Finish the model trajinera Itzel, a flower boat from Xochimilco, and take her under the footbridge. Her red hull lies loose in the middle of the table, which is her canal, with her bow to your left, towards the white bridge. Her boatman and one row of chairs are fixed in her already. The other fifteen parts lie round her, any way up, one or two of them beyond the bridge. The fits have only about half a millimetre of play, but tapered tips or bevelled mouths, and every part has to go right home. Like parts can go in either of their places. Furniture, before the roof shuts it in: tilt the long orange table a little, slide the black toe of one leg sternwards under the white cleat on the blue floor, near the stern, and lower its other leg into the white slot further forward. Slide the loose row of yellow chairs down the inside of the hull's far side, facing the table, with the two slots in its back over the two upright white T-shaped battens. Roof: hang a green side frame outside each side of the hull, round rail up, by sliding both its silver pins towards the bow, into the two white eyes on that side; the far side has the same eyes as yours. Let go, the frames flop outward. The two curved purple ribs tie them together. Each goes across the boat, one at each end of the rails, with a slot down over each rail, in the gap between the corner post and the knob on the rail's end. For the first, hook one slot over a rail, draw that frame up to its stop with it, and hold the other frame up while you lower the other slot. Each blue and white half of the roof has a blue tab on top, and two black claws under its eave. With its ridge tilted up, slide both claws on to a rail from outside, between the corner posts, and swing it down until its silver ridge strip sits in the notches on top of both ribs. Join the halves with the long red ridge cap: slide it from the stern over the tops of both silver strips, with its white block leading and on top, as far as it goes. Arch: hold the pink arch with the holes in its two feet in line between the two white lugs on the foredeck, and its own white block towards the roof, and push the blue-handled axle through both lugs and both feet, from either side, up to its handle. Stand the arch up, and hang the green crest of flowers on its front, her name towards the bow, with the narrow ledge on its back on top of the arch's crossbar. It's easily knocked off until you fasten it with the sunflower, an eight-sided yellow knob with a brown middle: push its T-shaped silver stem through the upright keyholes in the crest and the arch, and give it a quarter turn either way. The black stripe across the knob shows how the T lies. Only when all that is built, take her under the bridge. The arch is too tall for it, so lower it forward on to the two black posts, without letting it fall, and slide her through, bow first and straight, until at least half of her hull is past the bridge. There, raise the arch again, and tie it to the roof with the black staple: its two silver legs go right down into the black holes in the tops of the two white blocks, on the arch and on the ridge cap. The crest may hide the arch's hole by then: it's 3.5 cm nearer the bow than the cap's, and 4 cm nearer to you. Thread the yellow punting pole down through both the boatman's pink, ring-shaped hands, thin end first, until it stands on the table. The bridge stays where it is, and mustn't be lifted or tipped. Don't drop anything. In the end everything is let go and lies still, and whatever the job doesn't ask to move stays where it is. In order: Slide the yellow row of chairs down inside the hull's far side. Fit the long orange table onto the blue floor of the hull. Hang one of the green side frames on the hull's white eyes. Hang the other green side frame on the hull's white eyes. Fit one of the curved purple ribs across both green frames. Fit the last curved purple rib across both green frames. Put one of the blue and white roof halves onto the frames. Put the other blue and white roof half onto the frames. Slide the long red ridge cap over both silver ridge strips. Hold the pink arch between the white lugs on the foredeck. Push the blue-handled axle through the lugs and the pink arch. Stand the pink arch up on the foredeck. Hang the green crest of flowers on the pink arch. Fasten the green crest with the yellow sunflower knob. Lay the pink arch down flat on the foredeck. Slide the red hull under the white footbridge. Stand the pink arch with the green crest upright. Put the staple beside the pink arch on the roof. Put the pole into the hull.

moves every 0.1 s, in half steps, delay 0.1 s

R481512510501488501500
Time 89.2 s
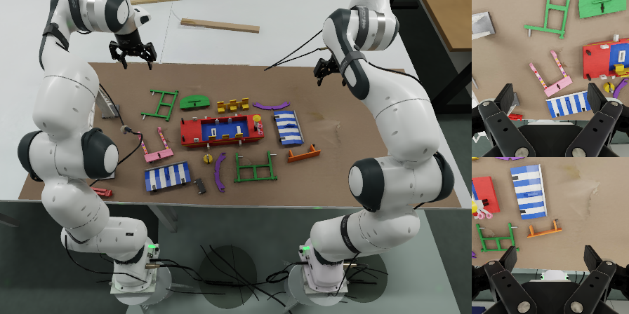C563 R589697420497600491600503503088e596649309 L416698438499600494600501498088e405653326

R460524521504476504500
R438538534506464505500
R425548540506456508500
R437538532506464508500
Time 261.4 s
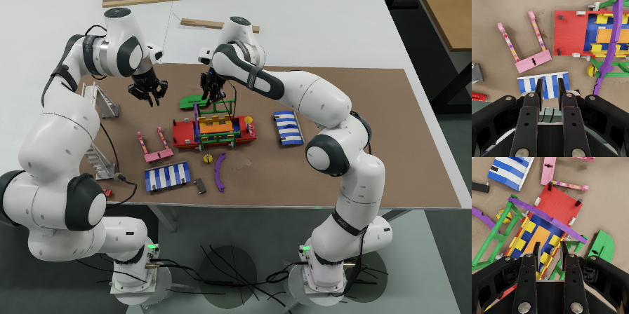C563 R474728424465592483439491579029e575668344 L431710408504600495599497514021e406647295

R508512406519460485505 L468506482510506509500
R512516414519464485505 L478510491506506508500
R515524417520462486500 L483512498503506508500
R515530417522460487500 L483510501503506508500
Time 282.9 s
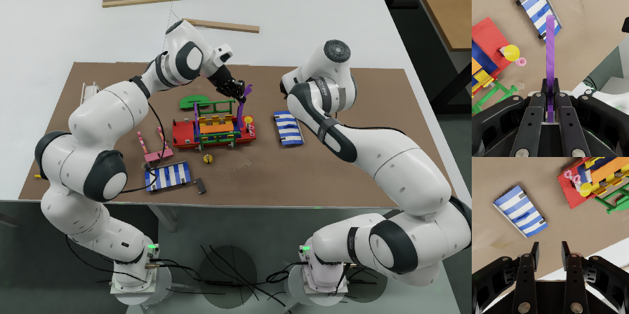C563 R556707415488594532410476536033e601649280 L512711415559580487571441462008e415651319

R552494586473528495500 L491510540485486529492
R554494587473528495500 L491512540485486529492
R551494588473528495500 L491514537486486528492
R549494589473528495500 L492520536485484529492
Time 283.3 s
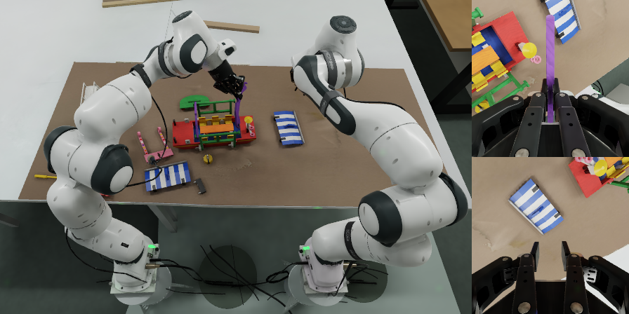C563 R565706423493597522414483549033e598647292 L509712419550586487581449472008e417653323

R551496590471528493500 L492524536485484532492
R542496585476524494500 L495524533485486529492
R539496583478524494500 L496530531484484534492
R535496579480522493500 L496538531484480536492
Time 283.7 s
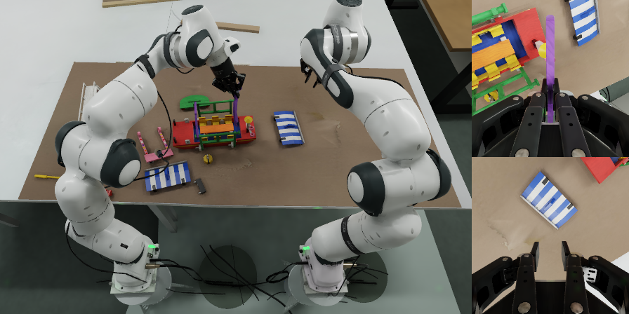C563 R576706433497600507421494561033e595649310 L506715422537592485591461484008e421657330

R519496563486518495500 L496550531483478541492
R503496548493512496500 L499558528481476542492
R491498535497506497500 L500566527483476544492
R484496524 L500566527483478541492
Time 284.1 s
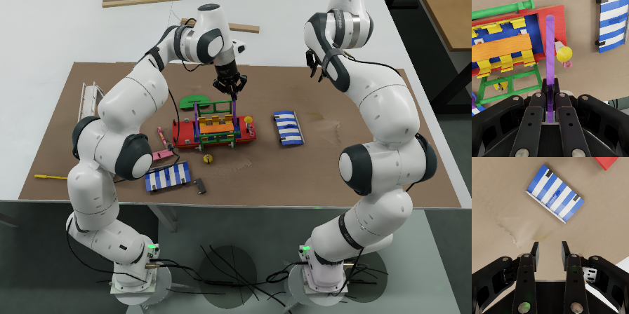C563 R582706439500600500426500567033e594652321 L504722425520596480598479499008e426663337

R486496519 L503554524488484532492
R485498516 L504548522490488523492
R487500515 L503540518494494516492
R488504511 L501534514497496513492
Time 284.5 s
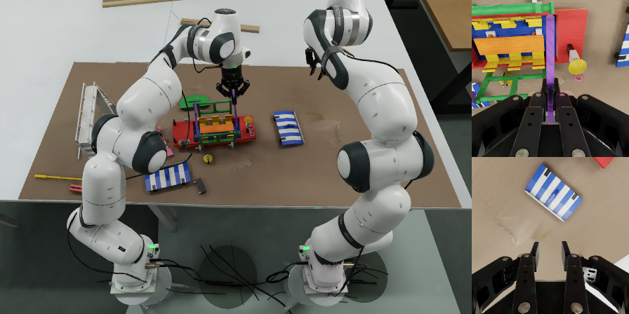C563 R581705441500600500426500568033e593653324 L504730426508597476599494509008e432670344

R493504507 L499528510496498510492
R497502503 L499522507496500510492
L500520506496500507492
L500522506498502506492
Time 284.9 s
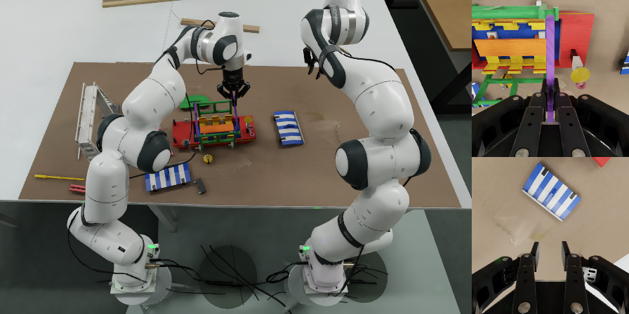C563 R580706442500600499427501568033e593654325 L504734427505597474599498512008e434673346

R500498497 L500524506
R500498497 L500524506
R501500496 L500518506
L500514506
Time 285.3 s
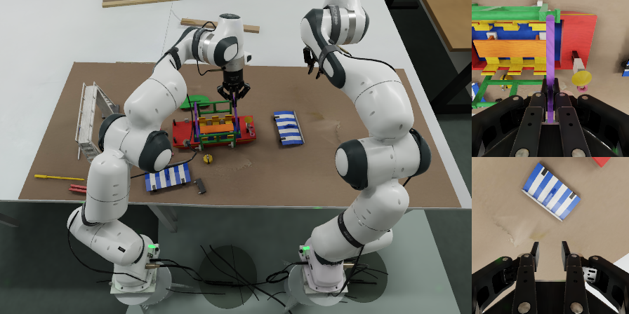C563 R580705442500600499427501568033e593654325 L504736427505596473599499512008e434674347

L500512506
L500510506
L500510506
L502508504
L502506504
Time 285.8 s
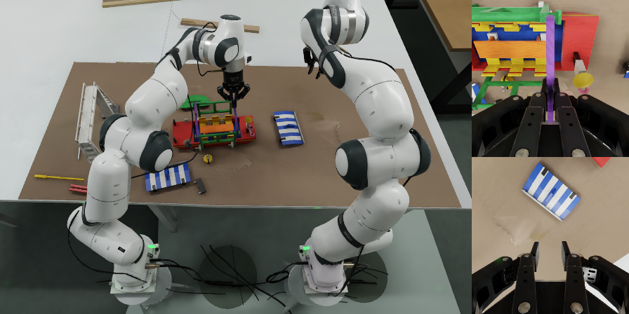C563 R580705442501600499427501568033e593654325 L504737428504596473599500512008e435675347

L502502504
hold
hold
L497498497
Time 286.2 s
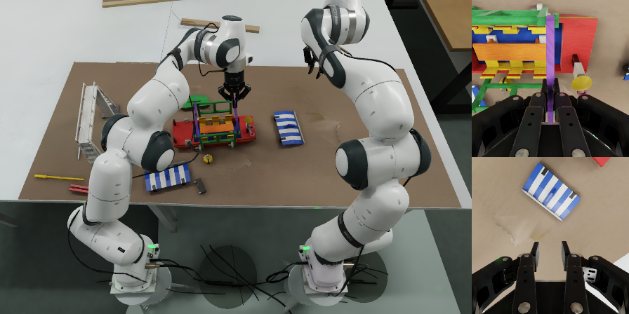C563 R580705442501600500427501568033e593654325 L505738428503596474599500512008e436676348

L497498497
L497498497
hold
hold
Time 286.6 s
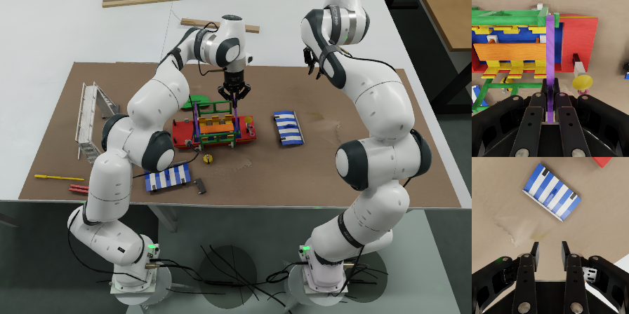C563 R580705441501600499427501568033e593653325 L504737428503596474599500511008e436676348

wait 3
L499506499
L499510499
L500514500
L500518500
L500520500
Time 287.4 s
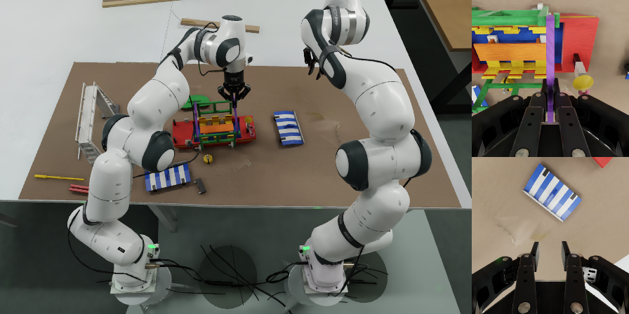C563 R580705441501600499427501568033e593653325 L504738428503596473599500511008e436676348

L500520500
L499520501
L500520503
L500522503
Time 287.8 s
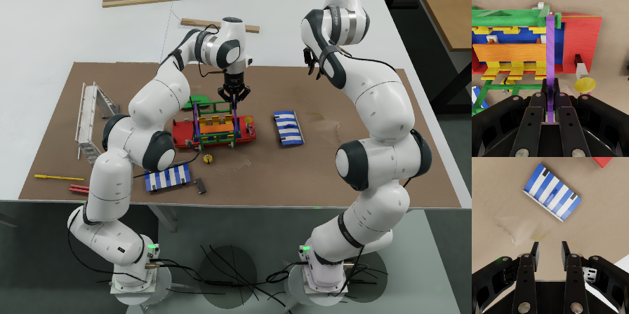C563 R580705441501600499427501568033e593653325 L504740428502596472599501511008e436676348

L500524503
L501520501
L501514501
L501508501
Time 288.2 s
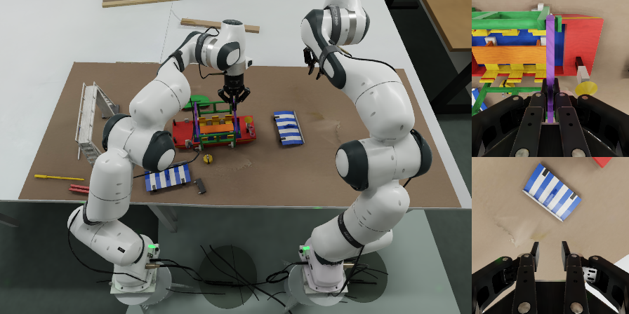C563 R580705441501600499427501568033e593653325 L504742428502596472599501511008e436676348

L501506501
L501506501
L501506501
L500504500
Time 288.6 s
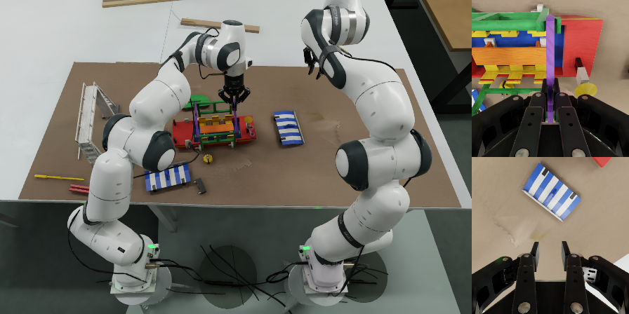C563 R580705442500600500427501568033e593653325 L504743428502596473599501511008e436676348

hold
hold
L498498496
L498496496
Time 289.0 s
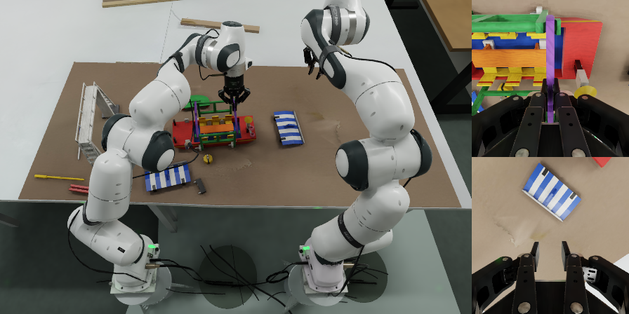C563 R580705442500600500427501568033e593653325 L504744429503596473599500511008e436676348

L498496496
L499496499
hold
hold
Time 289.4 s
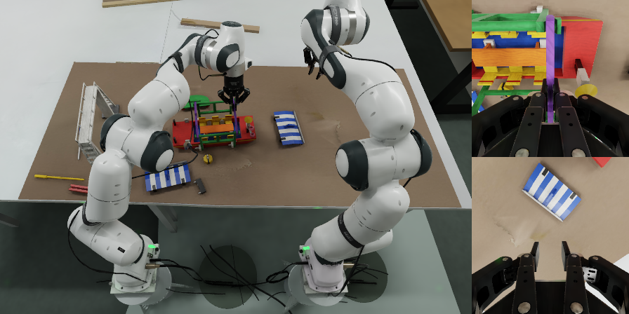C563 R580705442500600500427501568033e593653325 L504743428503596474599500511008e435675347

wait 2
L500504500
L501508499
L501512499
L503516500497498500492
L500514500
L500510500
L501510501
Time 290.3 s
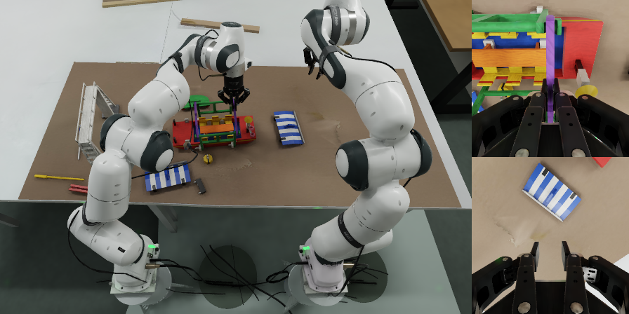C563 R580705442500600500427501568033e593653325 L504744428503596474599500511008e435675347

L501510501
L501510501
L501510501
L503510500
L503510500
L503508500
L503506500
L503506500
L503506500
L503506500
L503506500
L503506500
L504506498
L503506500
L503506500
L503508500500500500492
L503510500501500501492
L503510500
L503510500
L503510500
L503510500
L503510500
L503510500
L503510500
L503510500
L503510500
L503510500
L503510500
L503510500
L503510500
L503514500
L503516500
L503516500
L503516500
L503516500
L503516500
L503516500
L503516500
L503516500
L503516500
L503516500
L503516500
L503516500
L503516500
L503516500
L503512500
L503508500
L503506500
L503502500
L506504500
L506504500
L506504500
L507504501
L507506501
L507508501
L507508501
L507508501
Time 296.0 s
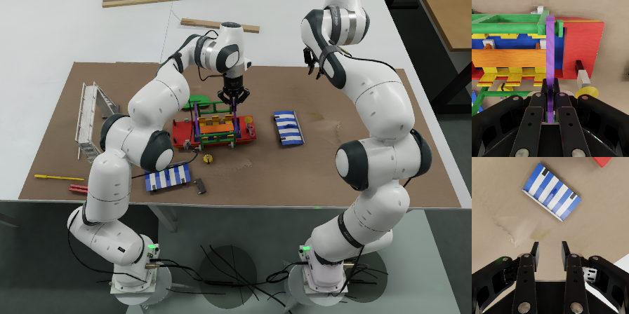C563 R580705442500600500427501568033e593653325 L504744428503596473599500512008e435675348

L506508500
L506508500
L506508500
L506508500
L506508500
L506508500
L506508500
L506508500
L506508500
L506508500
L506508500
L506504500
L506502500
L506500500
L506498500
L506498500
L506498500
L506498500
L506498500
L506498500
L506498500
L504498501
L504498501
L503496500
L501496501
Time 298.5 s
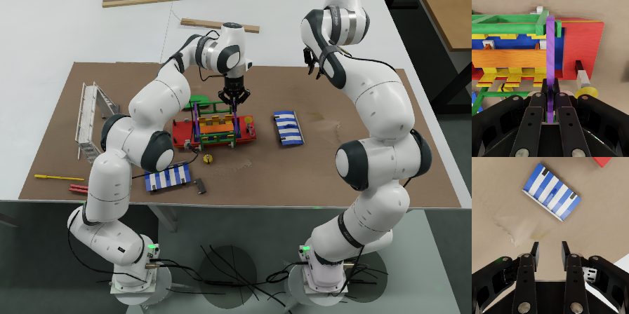C563 R580705442500600500427501568033e593653325 L504744428502596474599501511008e435675348

L501496501
L501496501
L501496501
L503496500
L503496500501498499492
L503496500
L504496501501496499492
L504496501
L504496501
L504498501
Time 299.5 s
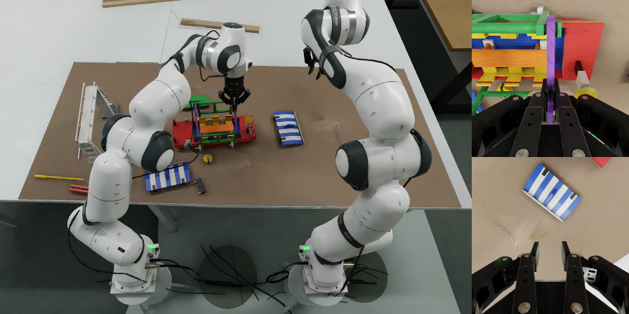C563 R580705442500600500427501568033e593653325 L504744428502596474599501512008e436676348

hold
L501500501
L501502501504498498492
L500504500
